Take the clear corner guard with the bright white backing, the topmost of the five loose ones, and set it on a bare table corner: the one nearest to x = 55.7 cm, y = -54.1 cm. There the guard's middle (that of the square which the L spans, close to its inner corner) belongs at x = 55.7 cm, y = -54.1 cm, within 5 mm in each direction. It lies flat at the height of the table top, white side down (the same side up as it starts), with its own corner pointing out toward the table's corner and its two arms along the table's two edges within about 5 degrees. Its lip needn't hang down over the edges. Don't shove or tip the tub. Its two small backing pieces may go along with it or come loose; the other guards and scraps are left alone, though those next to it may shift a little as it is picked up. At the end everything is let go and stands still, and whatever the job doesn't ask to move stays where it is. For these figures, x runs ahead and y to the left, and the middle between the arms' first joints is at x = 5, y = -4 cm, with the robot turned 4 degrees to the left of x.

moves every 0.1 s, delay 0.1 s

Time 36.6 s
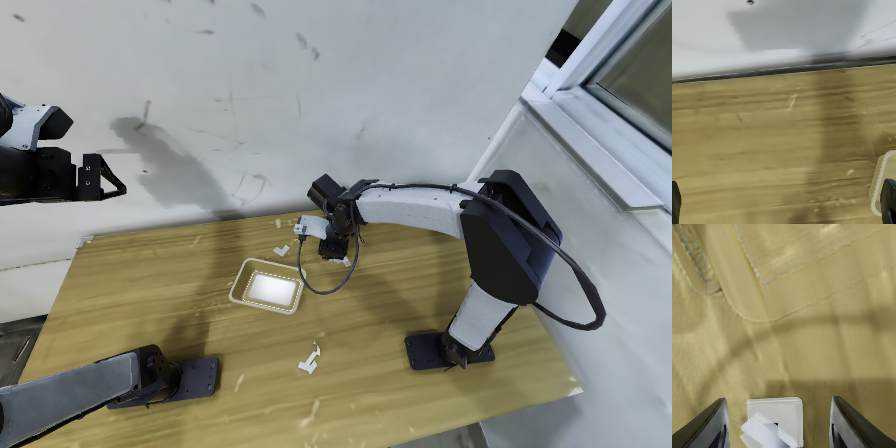C557 R501649326476597506513497599052 L403580317496588547599499510098

R512525494495499496500
R512523494495499496500
R512521495496499496500
R512521495496499496500
R512521495496499496500
R512521495496499496500
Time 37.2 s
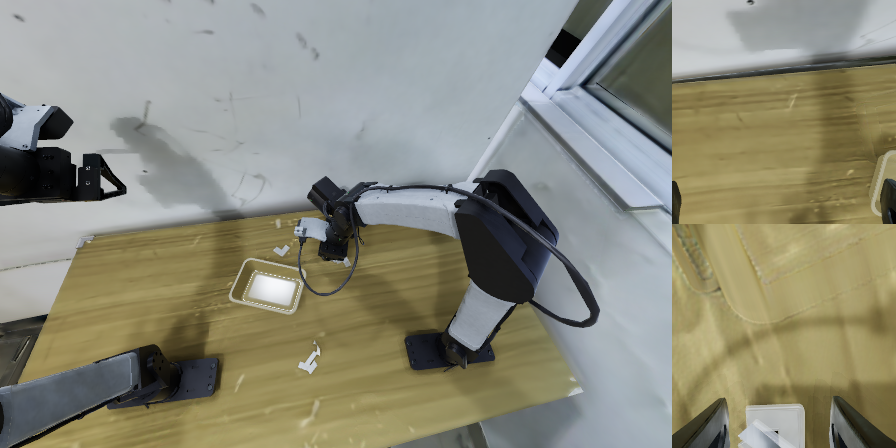C557 R501651326476597505512498599052 L403580317496588547599499510098

R510517496496499496500
R505509498
R502503499
R501500499
hold
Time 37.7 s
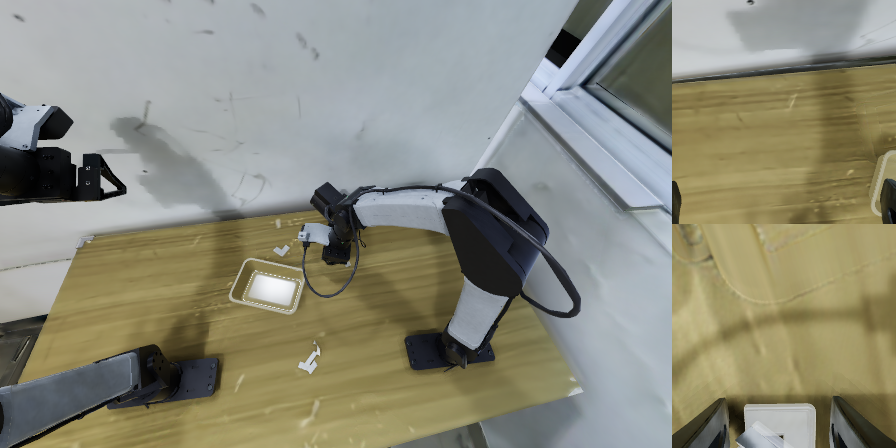C557 R504655325479598502511501599052 L403580317496588547599499510098

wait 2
R500500500500501500495
R500500500500501500495
R500500500500500500492
R500500500500500500492
R500500500500500500492
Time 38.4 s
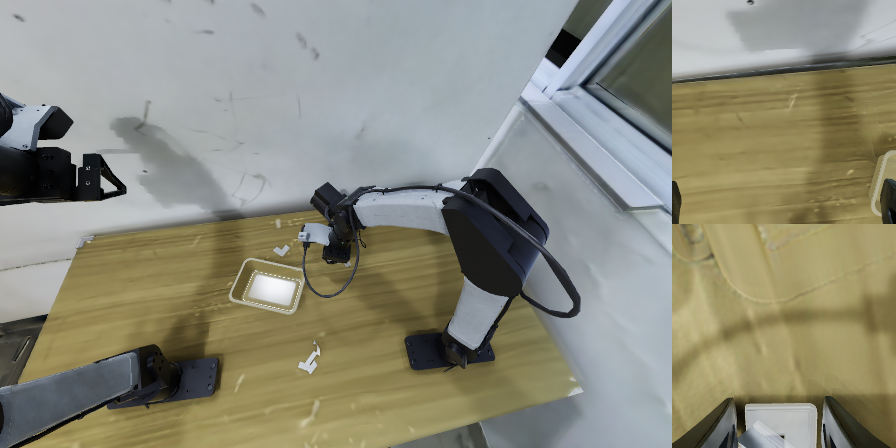C557 R504655325479598501511501599042 L403580317496588547599499510098

R500500500500500500492
R500500500500500500492
R500500500500500500492
R500500500500500500492
R500500500500500500495
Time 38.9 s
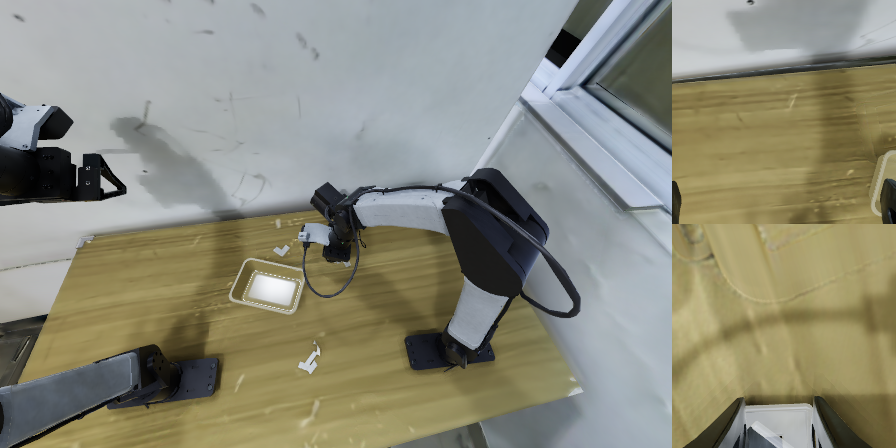C557 R504655325479598501511501599034 L403580317496588547599499510098

R500500500500500500506
R500498500
R500496500
R497496501500499500500
R495495502500497500500
R489495505501495501500
R483495508501492501500
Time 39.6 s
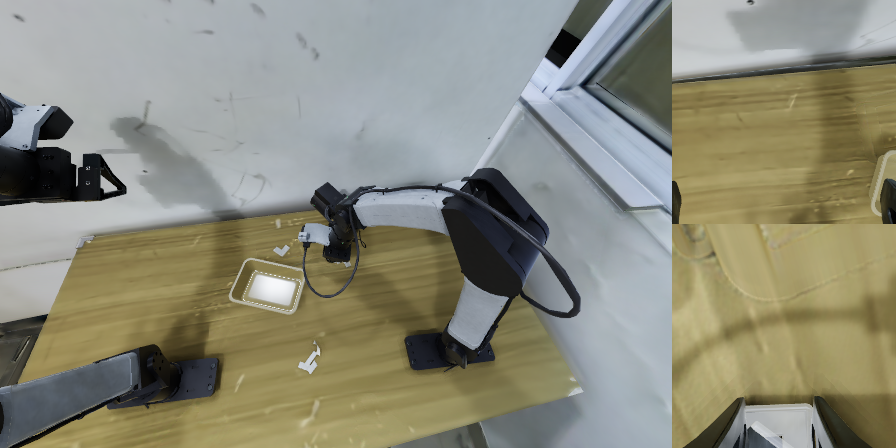C557 R504655325480598501510501599034 L403580317496588547599499510098

R480495508501491501500
R479495509502491502500
R481495508502492502500
R482495506502492502500
R482496505501492502500
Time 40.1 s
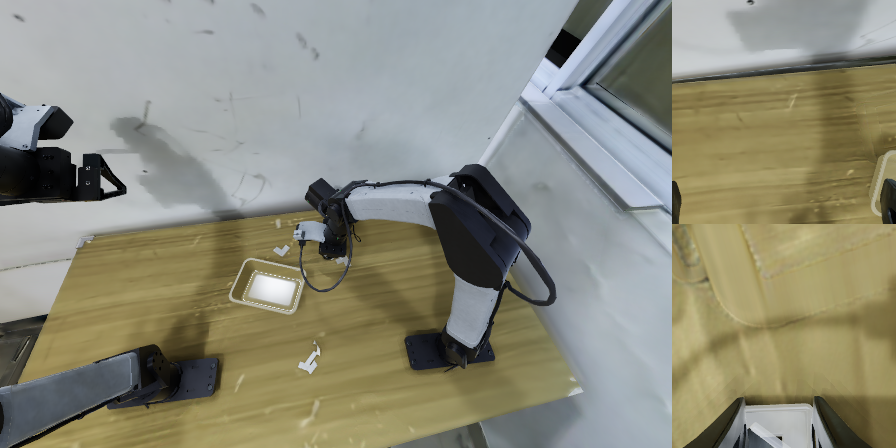C557 R501655327481598499503502600034 L403580317496588547599499510098

R483496504501493502500
R484498502501494502500
R485500501501495502500
R486500501501496502500
R487499501501496502500
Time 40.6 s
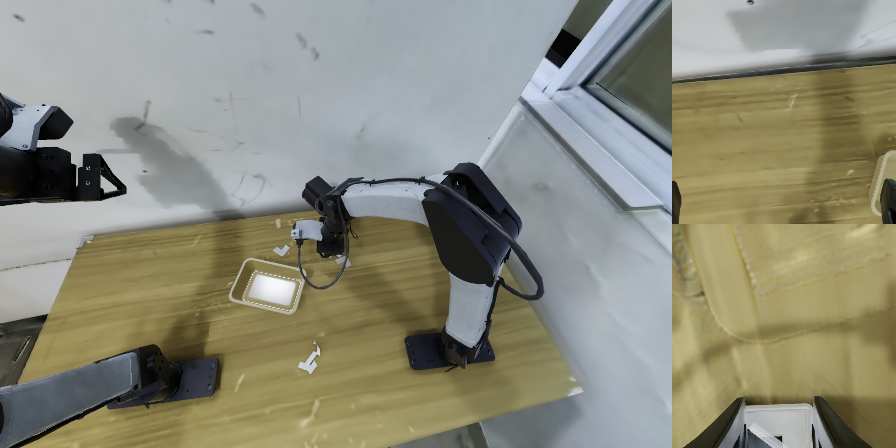C557 R499655328481598498499502600034 L403580317496588547599499510098

R487499500501496502500
R487499500501497502500
R487499500501497502500
R487499500501497502500
R490500500501497502500
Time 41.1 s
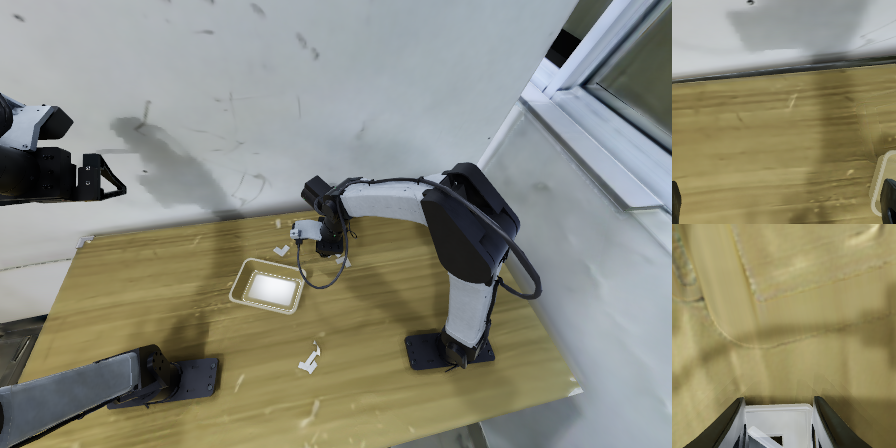C557 R499655328481598498498502600034 L403580317496588547599499510098

R493500499
R496500499
R496500499
R497500499
R498500499
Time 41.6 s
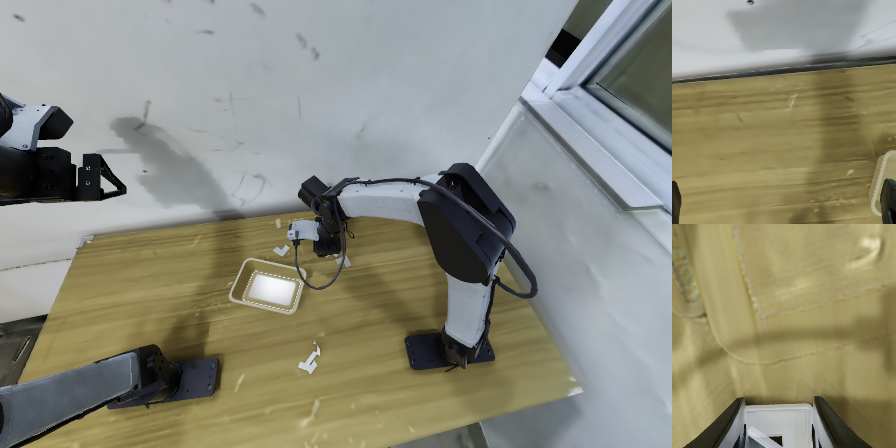C557 R497655329480598499496501600034 L403580317496588547599499510098

hold
hold
hold
hold
R501500499499501500517
R501500499499501499517
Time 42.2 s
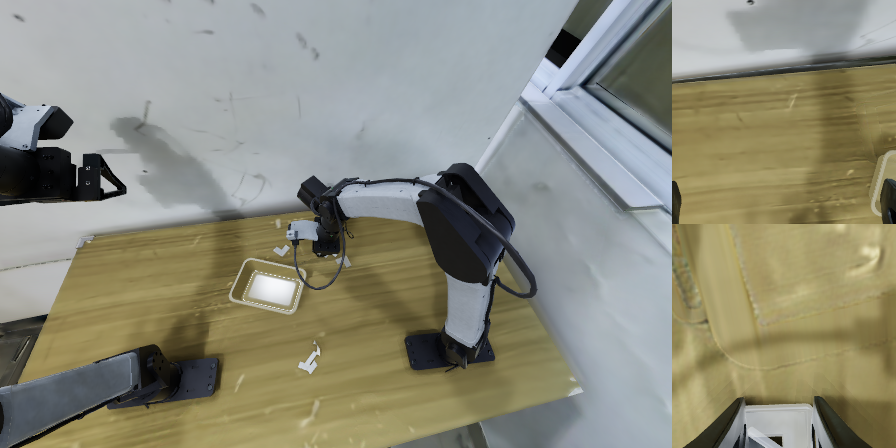C557 R496656328479598498495501600037 L403580317496588547599499510098

R502500500500501499510
R503499503
R504499503
R504499503
R504491503
R503483503
R509471502502494500500
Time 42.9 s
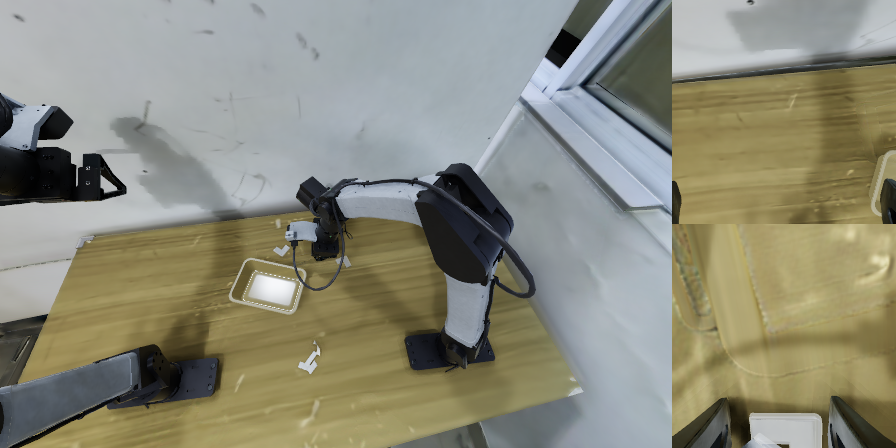C557 R495656328478598497495502600050 L403580317496588547599499510098

R513462502503488501500
R522461499504482503500
R524462501506480506500
R526470499505481506500
R522483494502485503500
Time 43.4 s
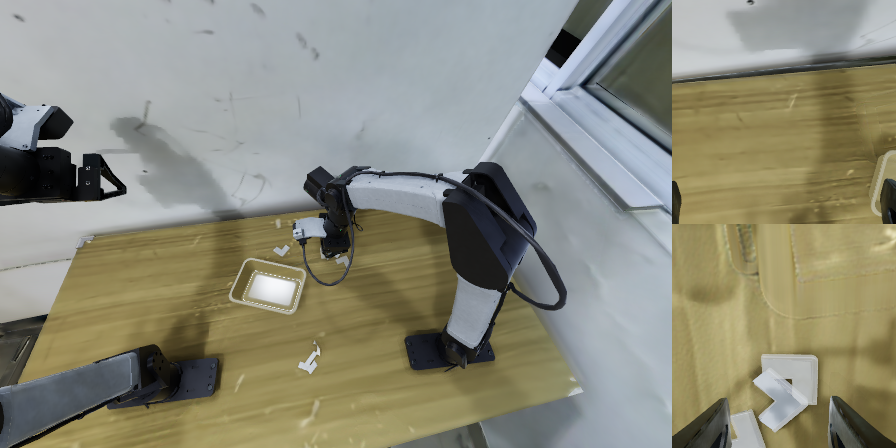C557 R502646326481598494482503598050 L403580317496588547599499510098

R521491492501487502500
R520493491501488502500
R521491492501489502500
R518490493501491502500
R516491494501492502500
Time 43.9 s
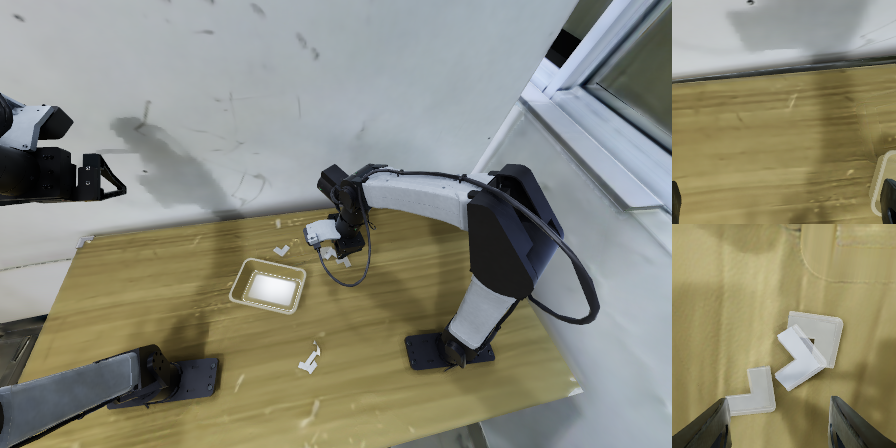C557 R508645324481598492469502595050 L403580317496588547599499510098

R515492494501493502500
R515492494501493502500
R515492494500493502500
R515492494500494502500
R511493495501495502500
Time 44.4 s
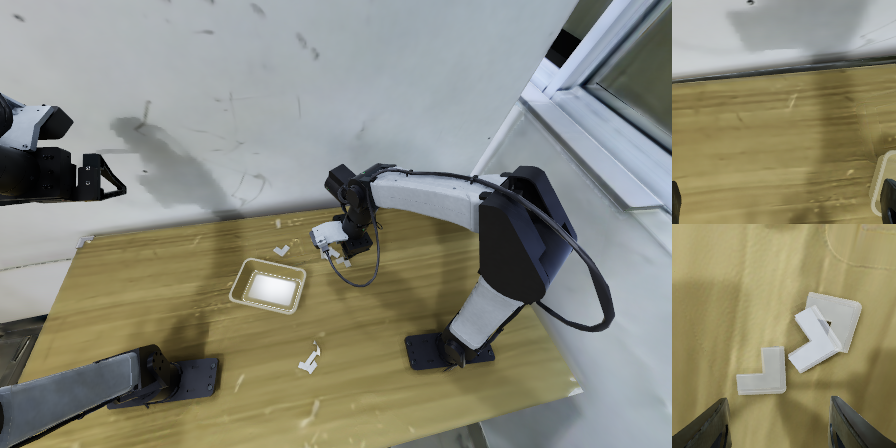C557 R512644323482598490462502593050 L403580317496588547599499510098

R509493495501497502500
R507493495
R506493496
R506493496
R506493496
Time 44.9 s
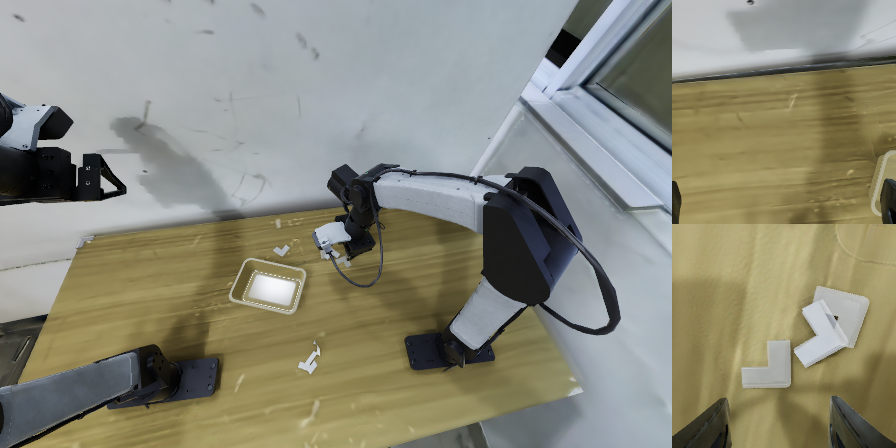C557 R513644322482598490460502591050 L403580317496588547599499510098

R505495498
R503498499
R502500498
hold
hold
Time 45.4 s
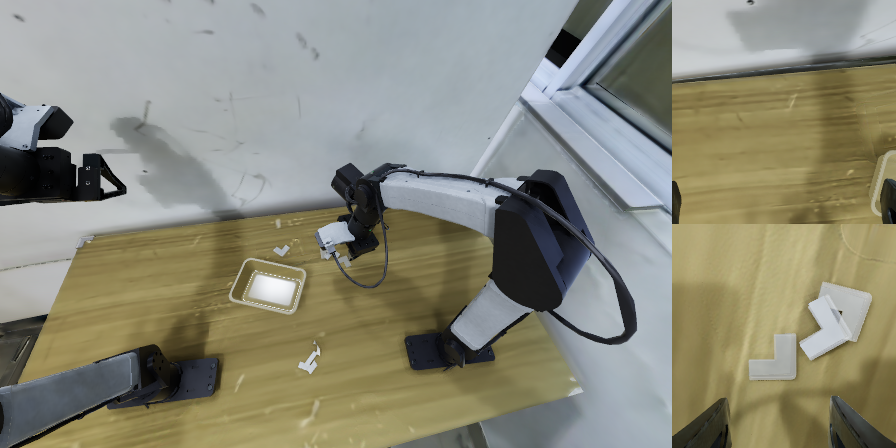C557 R515642321480598490459501591050 L403580317496588547599499510098

hold
hold
R499510503500500500526
R497519505500500500526
R497524506499501499512
R498526505
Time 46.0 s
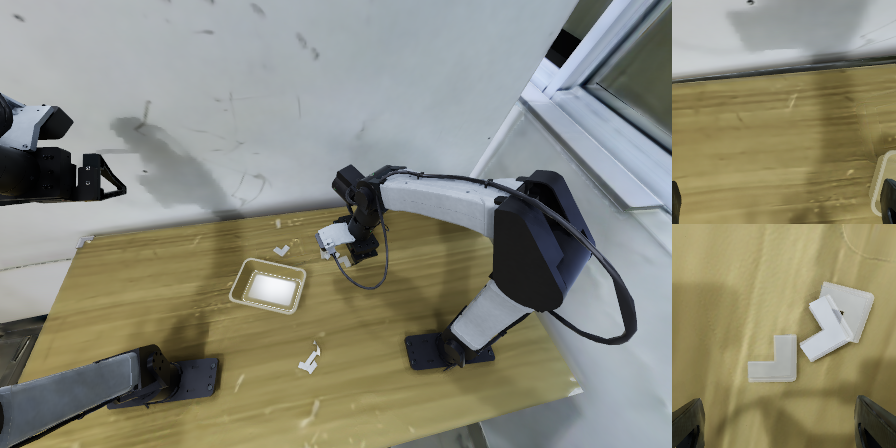C557 R515643321480597491459500591076 L403580317496588547599499510098

R500527502498501498500
R500524501
R500521501
R500520502498500498500
R500518501498500498500
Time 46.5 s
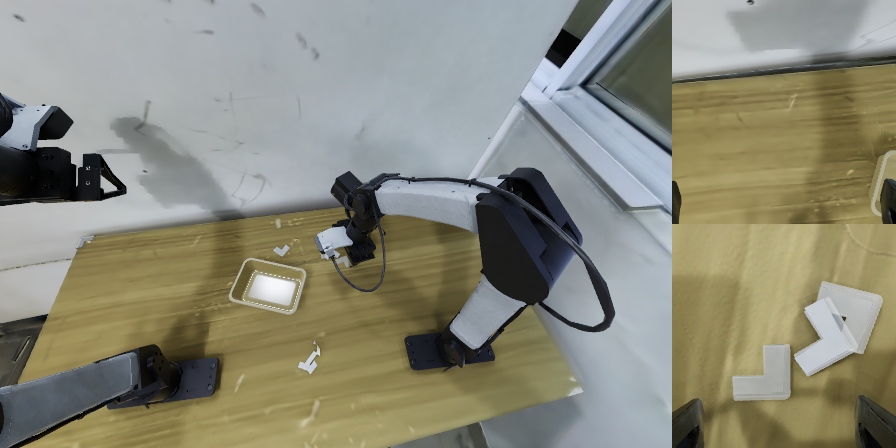C557 R514649323479597492459499591076 L403580317496588547599499510098

R500518501
R500518501
R501519501
R501516500498500498500
R501514500
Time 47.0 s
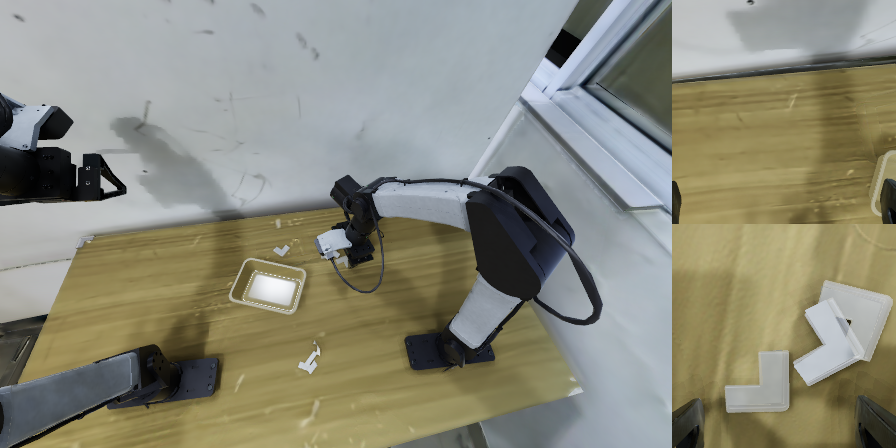C557 R514652323479597491459499591076 L403580317496588547599499510098

R500512501
R500511501
R500511501
R500511501
R500509501
R500504501
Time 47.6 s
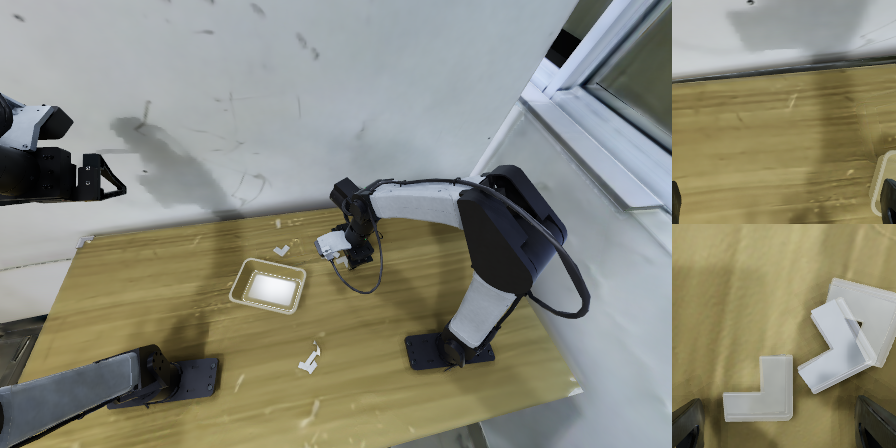C557 R514655323481598490459501591076 L403580317496588547599499510098

hold
hold
hold
R497501504
R495501508
R492500511
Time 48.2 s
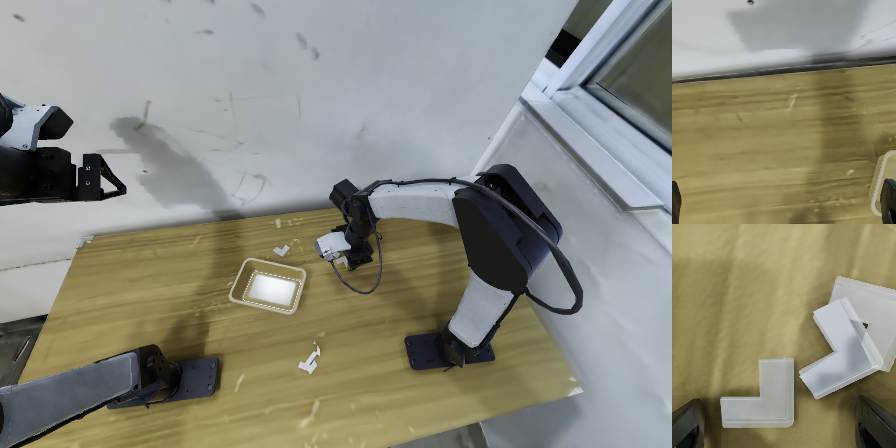C557 R514656323481598489459502591076 L403580317496588547599499510098

R491499512
R493499511
R494499509
R496497507
R497495504
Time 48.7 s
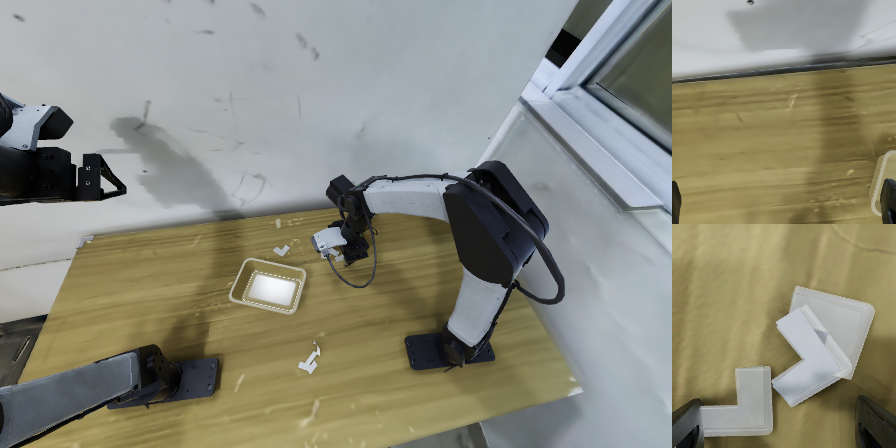C557 R511656326480598490459501591076 L403580317496588547599499510098

R500481505
R503467506
R512448511
R520433515505500503500
R513442515507500505500
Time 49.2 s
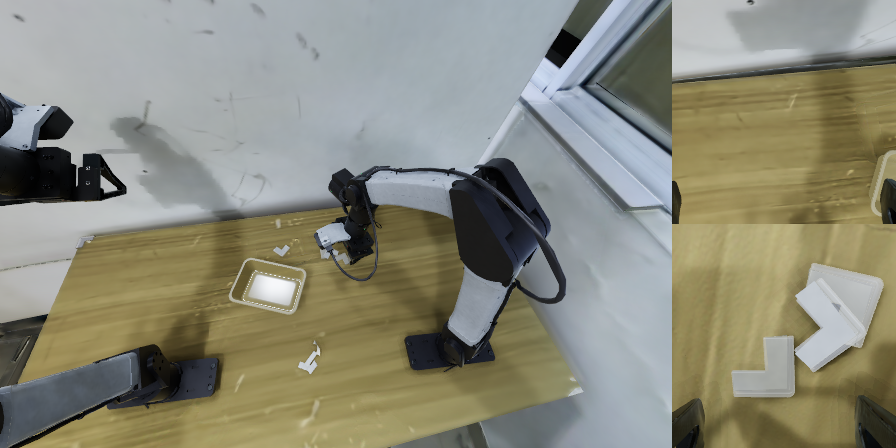C557 R516649326485598484460509591076 L403580317496588547599499510098

R501461514508499506500
R497480506505498503500
R497487501503498502500
R497487501503499502500
R497487501503499502500
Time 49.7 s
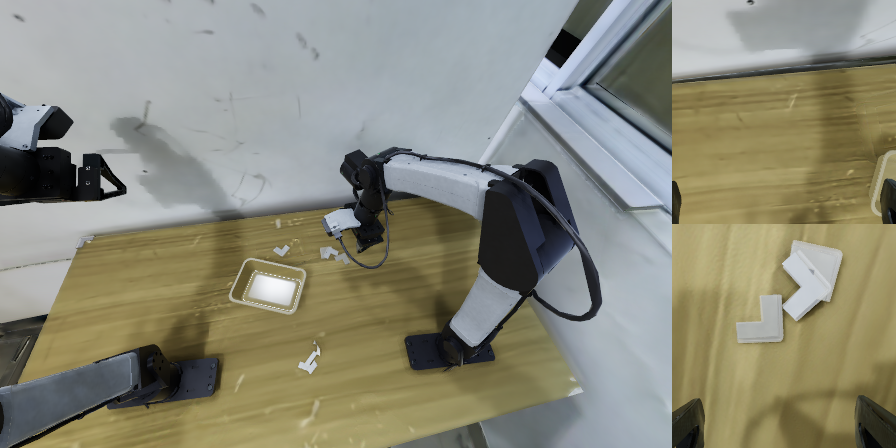C557 R519640329482598488460504592076 L403580317496588547599499510098

R497487502503499502500
R497489503503499502500
R498493502
R500498500
hold
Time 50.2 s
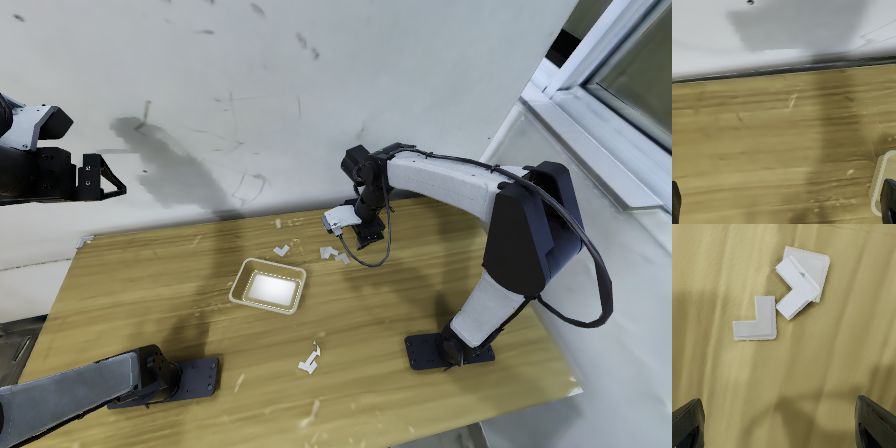C557 R518637330480598491459501591076 L403580317496588547599499510098

hold
hold
hold
hold
hold
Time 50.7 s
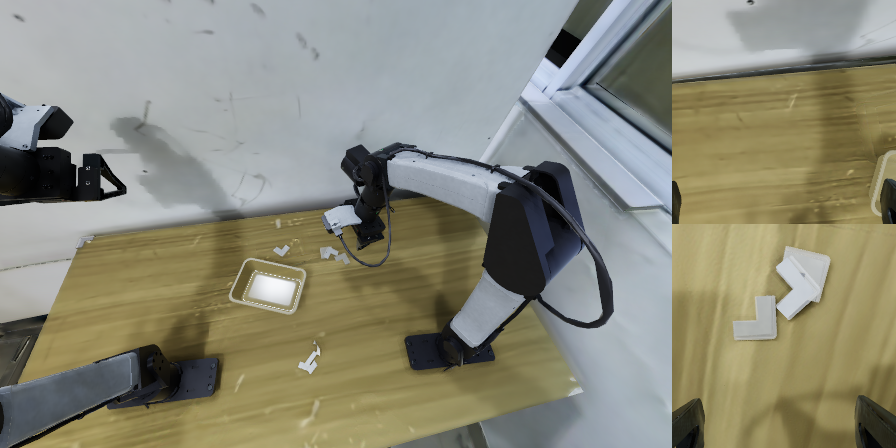C557 R518637330480598491459501591076 L403580317496588547599499510098

hold
hold
hold
hold
hold
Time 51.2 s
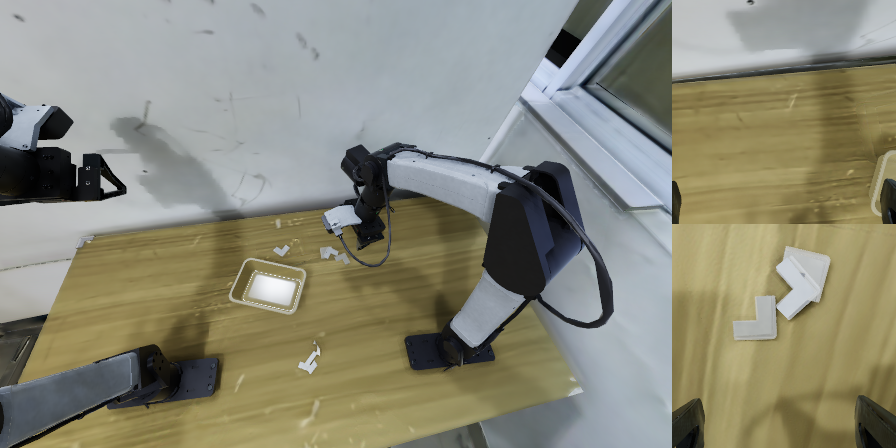C557 R518637330480598491459501591076 L403580317496588547599499510098

hold
hold
hold
hold
hold
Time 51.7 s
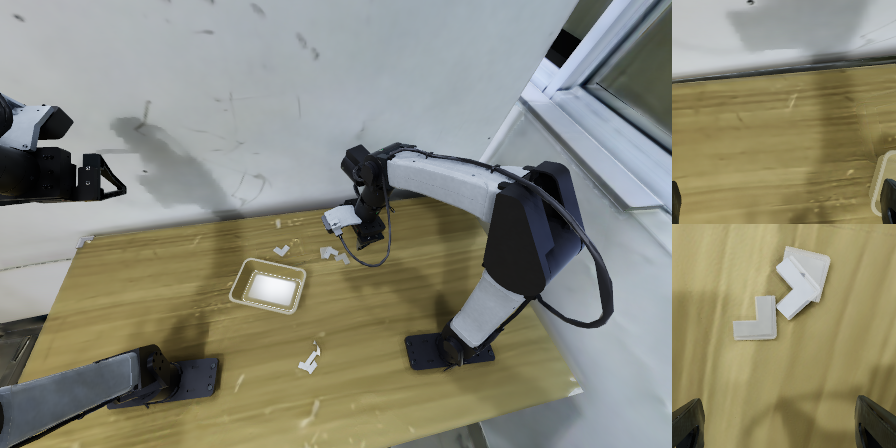C557 R518637330480598491459501591076 L403580317496588547599499510098

done
